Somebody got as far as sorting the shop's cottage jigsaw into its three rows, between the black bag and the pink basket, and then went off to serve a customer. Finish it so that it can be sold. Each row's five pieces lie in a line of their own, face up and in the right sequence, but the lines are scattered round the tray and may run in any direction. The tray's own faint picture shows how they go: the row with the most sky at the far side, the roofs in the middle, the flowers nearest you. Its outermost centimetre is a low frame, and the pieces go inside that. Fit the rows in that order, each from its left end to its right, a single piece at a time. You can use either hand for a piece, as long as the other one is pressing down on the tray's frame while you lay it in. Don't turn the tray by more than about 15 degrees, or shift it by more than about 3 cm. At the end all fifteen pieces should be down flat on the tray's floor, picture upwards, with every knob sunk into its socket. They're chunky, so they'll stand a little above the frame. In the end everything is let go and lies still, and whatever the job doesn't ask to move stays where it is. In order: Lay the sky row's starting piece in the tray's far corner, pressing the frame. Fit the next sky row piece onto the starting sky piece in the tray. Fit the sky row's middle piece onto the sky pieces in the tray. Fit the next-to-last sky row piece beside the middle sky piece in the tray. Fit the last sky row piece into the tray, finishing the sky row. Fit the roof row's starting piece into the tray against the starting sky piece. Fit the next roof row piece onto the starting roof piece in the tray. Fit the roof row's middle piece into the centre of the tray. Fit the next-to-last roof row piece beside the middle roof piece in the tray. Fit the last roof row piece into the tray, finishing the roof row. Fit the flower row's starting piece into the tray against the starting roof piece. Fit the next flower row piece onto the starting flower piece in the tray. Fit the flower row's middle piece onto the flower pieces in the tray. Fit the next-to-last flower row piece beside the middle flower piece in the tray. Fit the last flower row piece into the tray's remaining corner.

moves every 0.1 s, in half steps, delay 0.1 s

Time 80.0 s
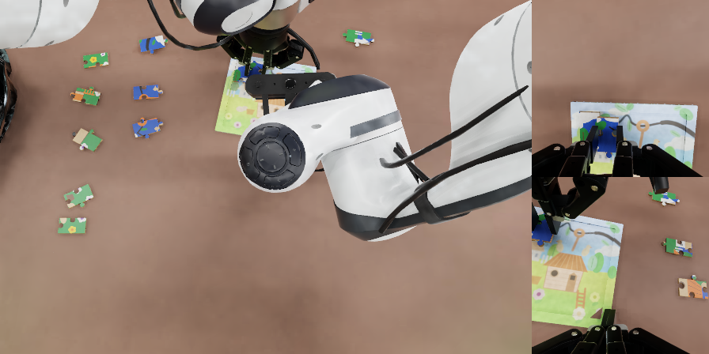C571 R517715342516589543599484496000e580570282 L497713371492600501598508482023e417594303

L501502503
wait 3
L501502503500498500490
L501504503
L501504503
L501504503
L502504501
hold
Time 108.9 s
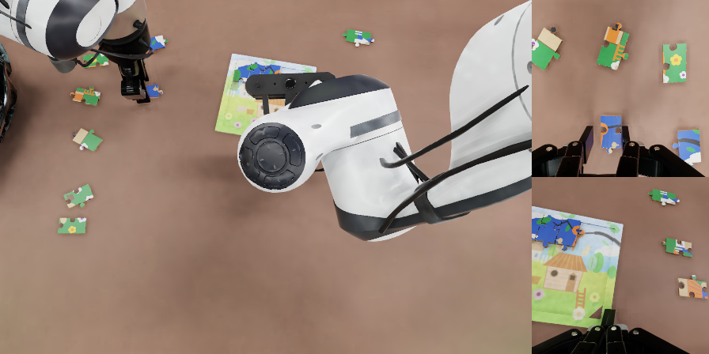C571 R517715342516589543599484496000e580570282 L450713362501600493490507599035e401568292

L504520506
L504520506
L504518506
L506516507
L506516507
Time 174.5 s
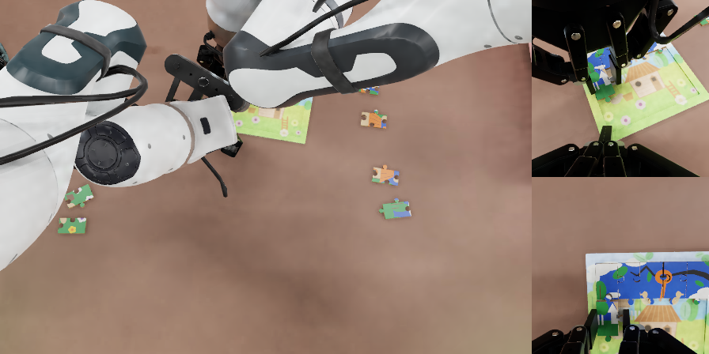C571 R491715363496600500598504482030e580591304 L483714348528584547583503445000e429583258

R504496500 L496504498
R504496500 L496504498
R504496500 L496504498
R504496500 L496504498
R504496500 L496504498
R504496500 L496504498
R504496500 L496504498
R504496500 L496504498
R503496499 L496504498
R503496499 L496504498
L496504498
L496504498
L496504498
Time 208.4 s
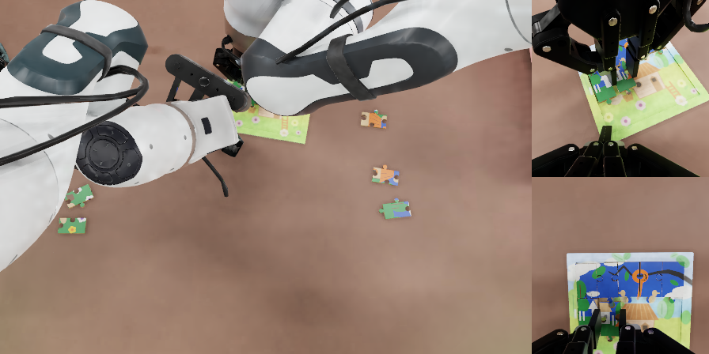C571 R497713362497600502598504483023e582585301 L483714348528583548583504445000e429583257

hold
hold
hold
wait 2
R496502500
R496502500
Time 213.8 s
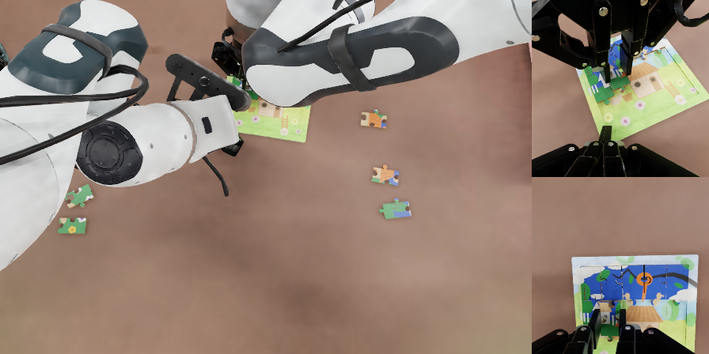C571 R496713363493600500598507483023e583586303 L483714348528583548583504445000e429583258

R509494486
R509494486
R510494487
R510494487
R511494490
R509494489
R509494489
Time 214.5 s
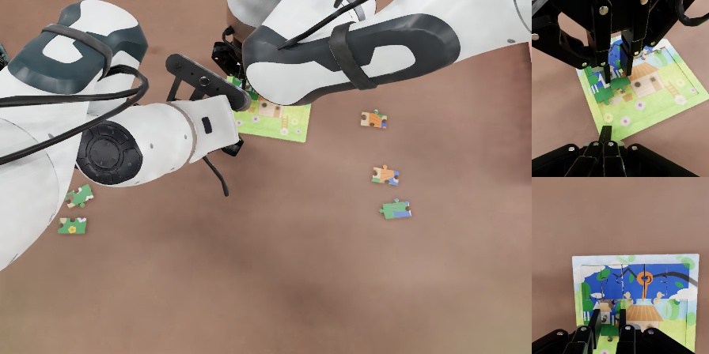C571 R496712363493600500598507483023e583586303 L483714348528583548583504445000e429583258

R509494489
R509498491
R508500493
R505502494
R504504495
R502506496497498501490
R502508496
R502508496
R501508498
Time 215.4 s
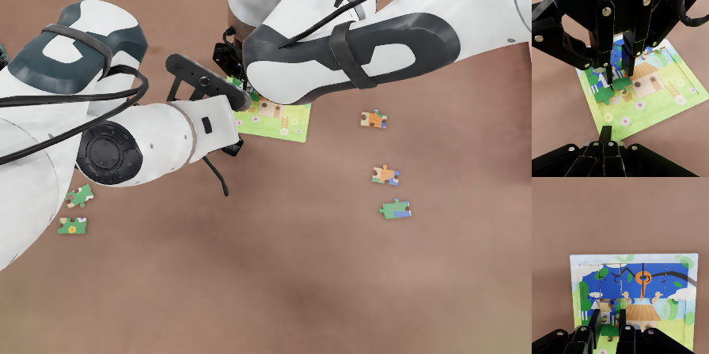C571 R496713363493600499598507484023e583586303 L483714348528583548583504445000e429583258

R499506497
R498504499
hold
hold
hold
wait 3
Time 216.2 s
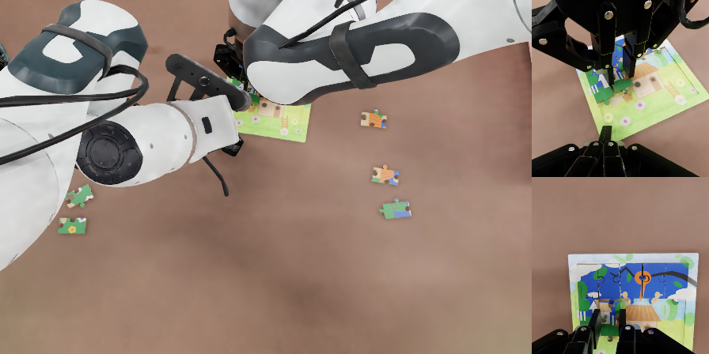C571 R496714363493600498598507484023e583586303 L483714348528583548583504445000e429583258

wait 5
R497502501
hold
R497502503
R497504503
R497504503
R496504505
R494504504
R494502504
R494504504
R494504504
R494504504
R494504504
R494504504
R496504505
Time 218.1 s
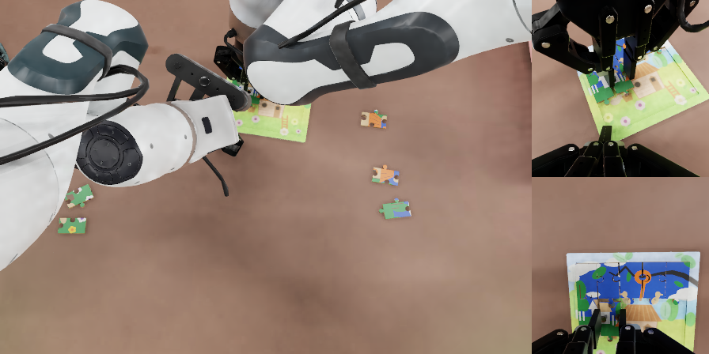C571 R496714362493600497598507484023e583586304 L483714348528583548583504445000e429583258

R497504503
R497504501
R497502501
hold
hold
hold
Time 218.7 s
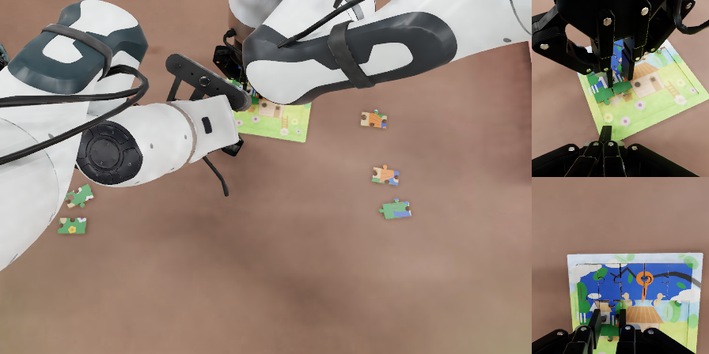C571 R496715363492600497598507483023e583587304 L483714348528583548583504445000e429583258

hold
hold
hold
hold
hold
R502500501
L500500500
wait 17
R501498498501500498514 L500500500
R500498500501500498508
R500498500501500498508
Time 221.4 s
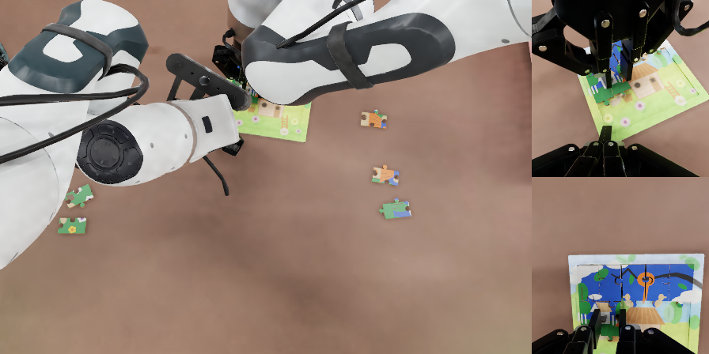C571 R496715363492600498598507484027e583587304 L483714348528583548583503445000e429583258

hold
hold
hold
hold
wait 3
R503492499500500500511
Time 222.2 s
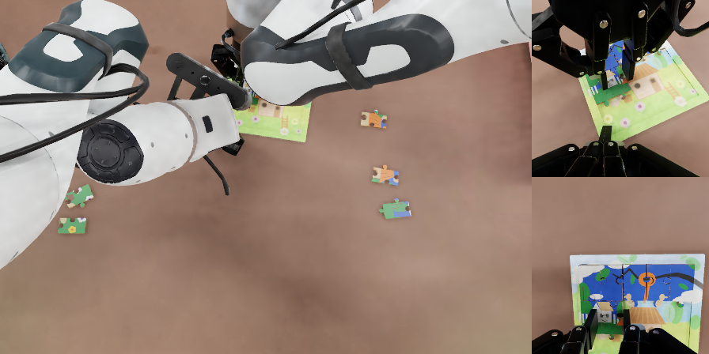C571 R495715363492600498598507484031e582587304 L484714348528583548583503445000e429583258

R503486499500500500511
R503476499500500500510
R503470497
R505468494
R506468492
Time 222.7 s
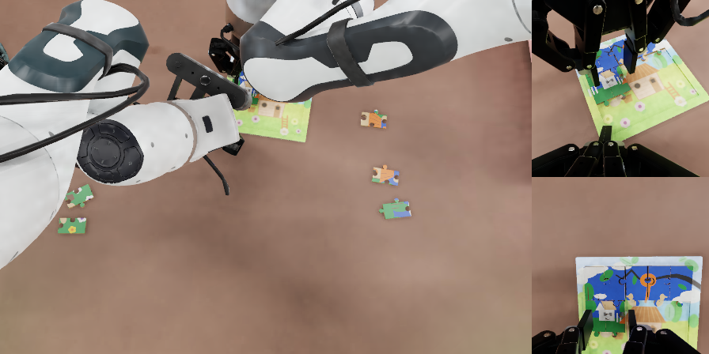C571 R495712364492600499598508484042e583586303 L484714348528583548583503445000e429583258

R508472488496502498500
R509476486496506498500
R517482482496512500500
R523488478496520500500
R539492474494530499500
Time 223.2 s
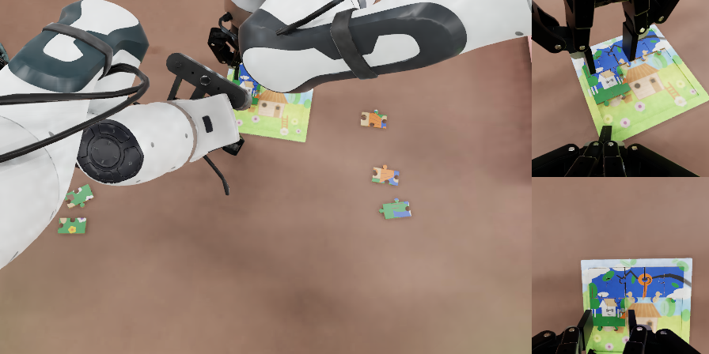C571 R496707365493600500598507482042e584583301 L484714348528583548583503445000e429583258

R553494471494540499500
R564496470496550500500
R572496467497558501500
R580498464499566502500
R588500461499572502500
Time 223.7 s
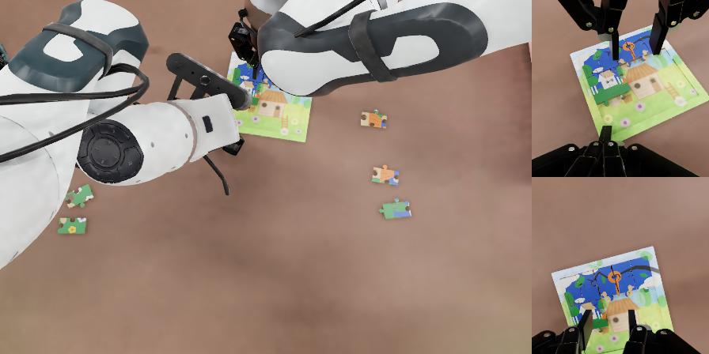C571 R504706363495600501590505456042e586578298 L484714348528583548583503445000e429583258

R594500458499576502500
R597500457499580502500
R598502455499582502500
R598502455499584502500
R595504456499582502500
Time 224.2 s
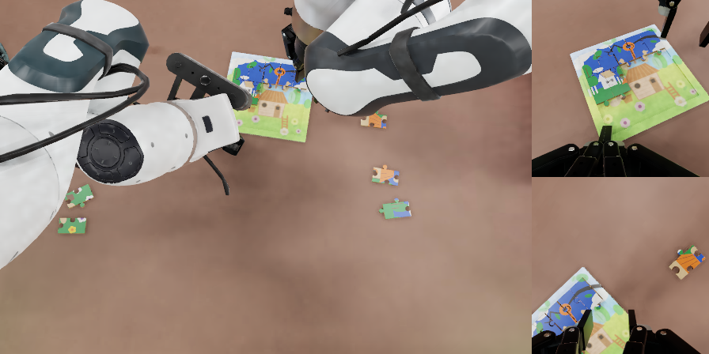C571 R521707359498600503559504419042e590570292 L484714348528583548583503445000e429583258

R593506457499580502500
R585508458499574502500
R579510462500570504500
R568512463500560504500
R560514466500554504500
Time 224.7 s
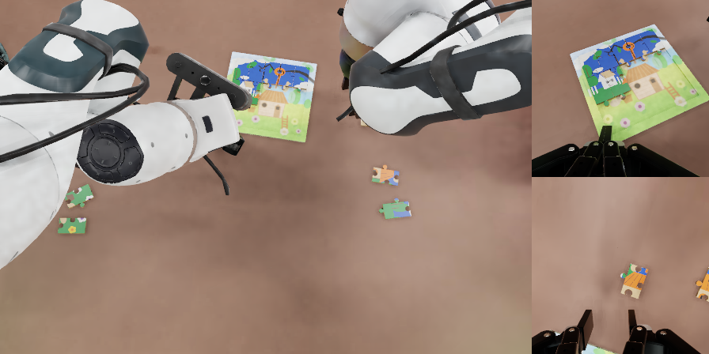C571 R537709355501600504515504401042e593564286 L484714348528583548583503445000e429583258

R549516470501544503500
R539516474501538503500
R526514477500528504500
R516514479500520504500
R510508483500512504500
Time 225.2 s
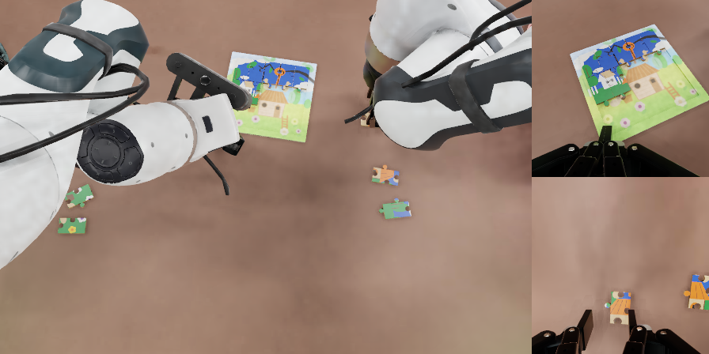C571 R545712352502600504491504400042e594563285 L484714348528583548583503445000e429583258

R505504485500508504500
R501502487500506504500
R501502487500506504500
R501502487498506504500
R501502487498506504500
R501502487
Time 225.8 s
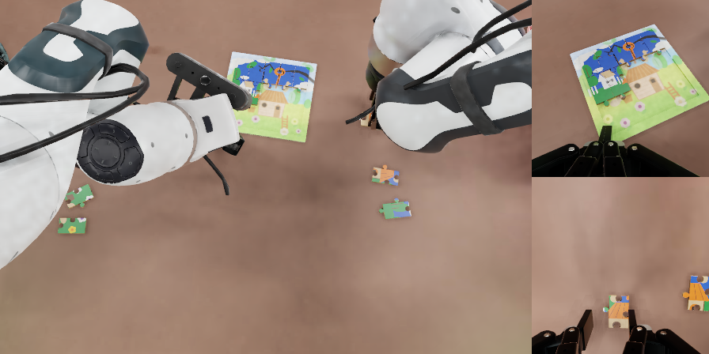C571 R546713352502600504489504401042e594563285 L484714348528583548583503445000e429583258

R501502487
R501502487
R501502487
R502500492
R501498494
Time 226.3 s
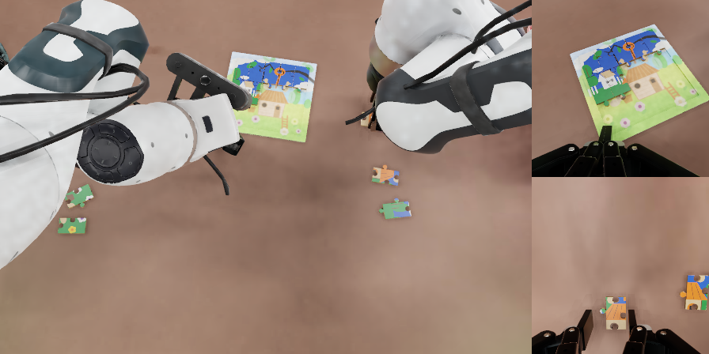C571 R546713351501600503486503401042e594563285 L484714348528583548583503445000e429583258

R499496497
R498496499
R498496499
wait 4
R498504499
R498510499
R498512499
R497516501
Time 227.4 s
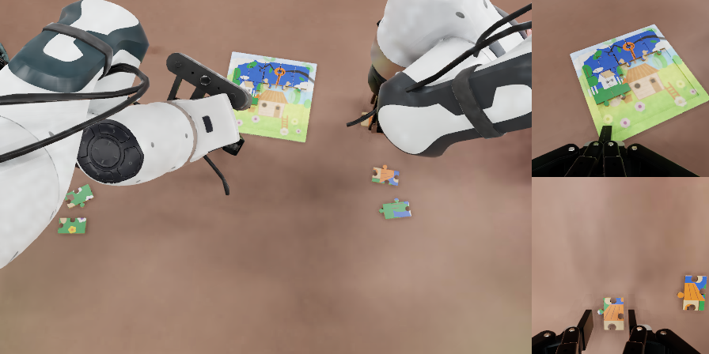C571 R546713350500600503486503401042e594563284 L484714348528583548583503445000e429583258

R497518501
R497520503
R497522503
R496520505
R496520505
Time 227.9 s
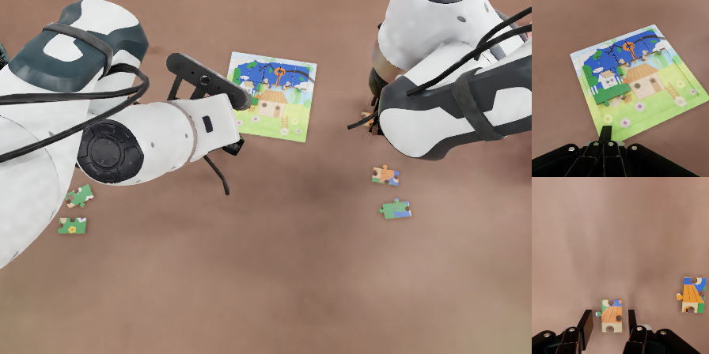C571 R547714350500600503486503401042e594563284 L484714348528583548583503445000e429583258

R495518506
R495518506
R495518506
R495516506
R495516506
R495516506
R495516506
R495516506
R495516506
R495512506
R494506508
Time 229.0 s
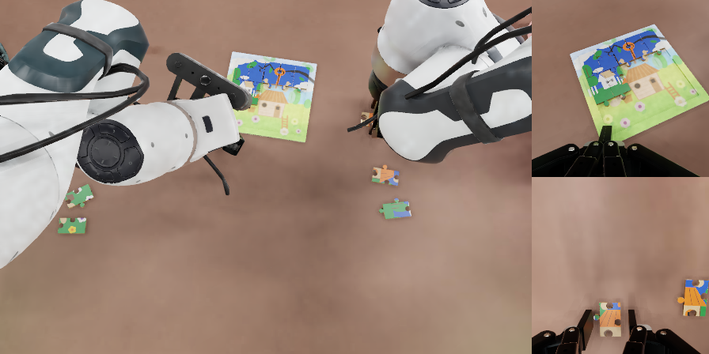C571 R547716349500600503486503401042e593564285 L484714348528583548583503445000e429583258

R493502510
R493498510
R493498510
R494498508
R494500508
R494500508
R494500508
R494500508
R494500508
R495500506
R497500503
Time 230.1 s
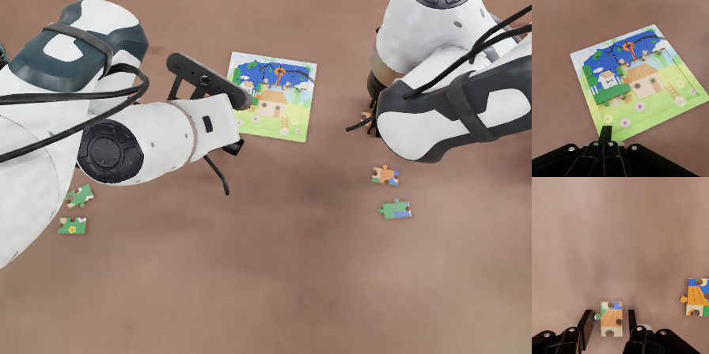C571 R546716350500600504486504401042e593564286 L484714348528583548583503445000e429583258

hold
hold
hold
hold
R501498498501500498480
R501498498501500498480
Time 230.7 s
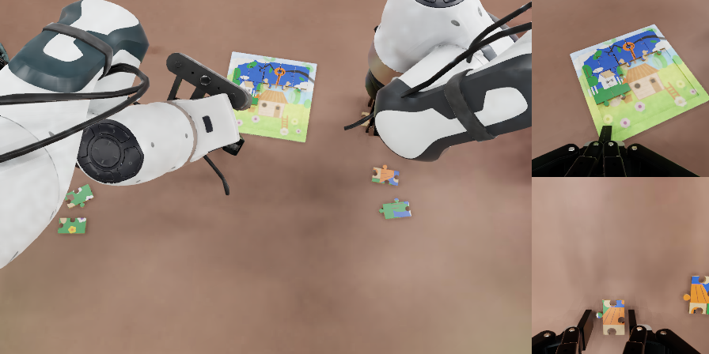C571 R546716351500600504486504401042e593565286 L484714348528583548583503445000e429583258

R503498499501500498482
R504498500501500498492
R506498501501502498492
R506498501501502498492
R506498501
R506498501
R506498501
R506498501
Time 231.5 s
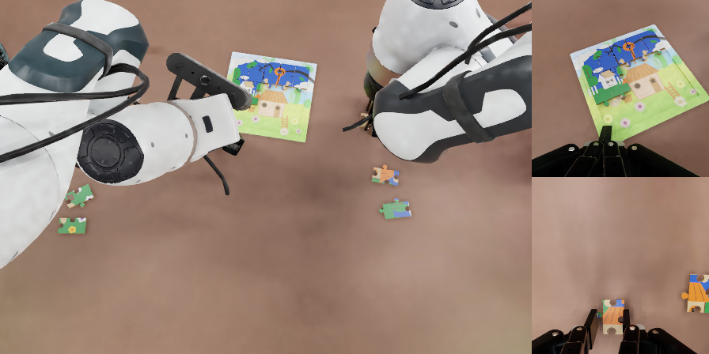C571 R545716350500600504486504401030e592565286 L484714348528583548583503445000e429583258

R506498501
R504498500
R504498500
R504498500
R503496499
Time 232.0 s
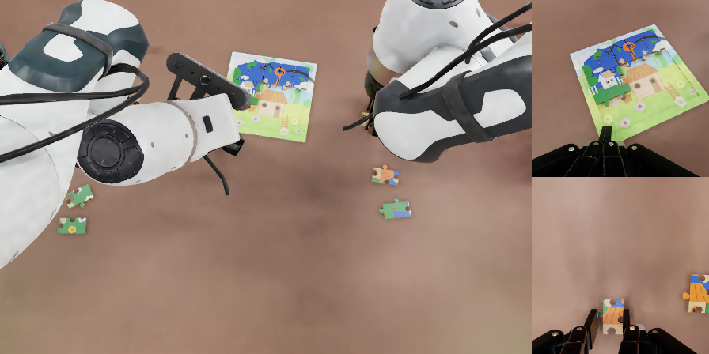C571 R546716351500600504485504401030e592564286 L484714348528583548583503445000e429583258

R503492499
R503486499
R503480499
R500468500500496500490
R497458501
R490456502500486500490
R483458503500478500490
R472466504499466502490
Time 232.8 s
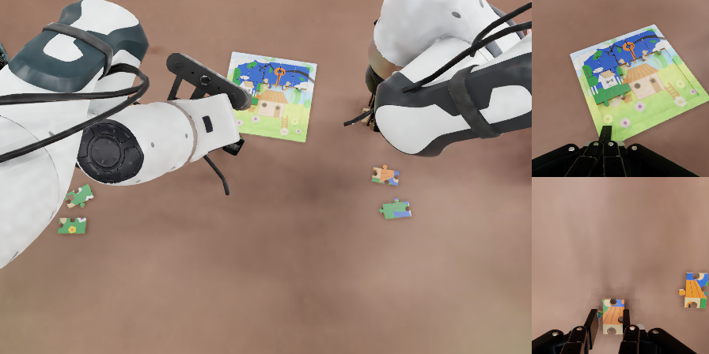C571 R545712351501600504487504401030e594563284 L484714348528583548583503445000e429583258

R462474507499458502490
R452480509499448502490
R446486512499442502490
R438490520498434504490
R432496524498428504490
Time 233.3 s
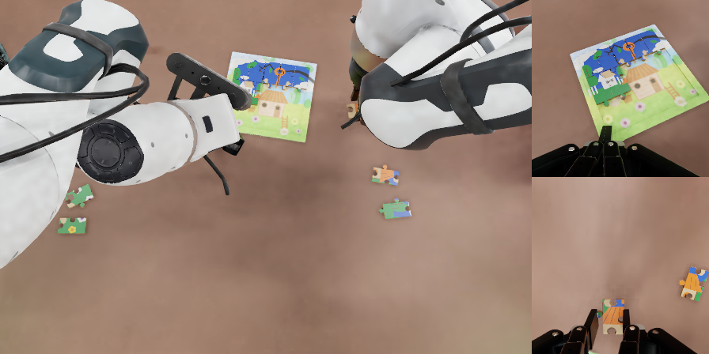C571 R537707351499600504514504401030e594562283 L484714348528583548583503445000e429583258

R425502529498422504490
R421508532497418503490
R417510532497416503490
R414512533497414503490
R414514533497416505490
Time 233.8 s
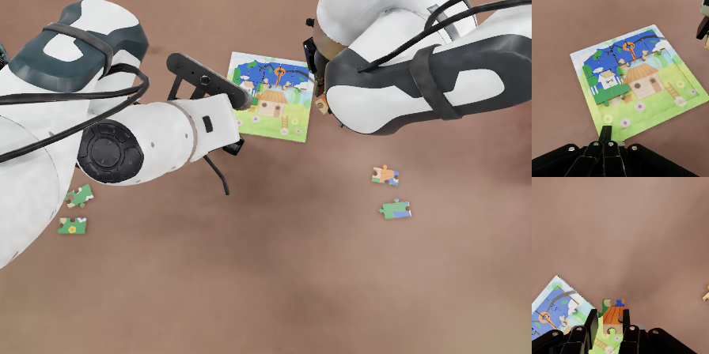C571 R524706354497600502560504420030e591566287 L484714348528583548583503445000e429583258

R415514531497420505490
R420516529496426505490
R426518527496430505490
R433520526496438505490
R438524524497444505490
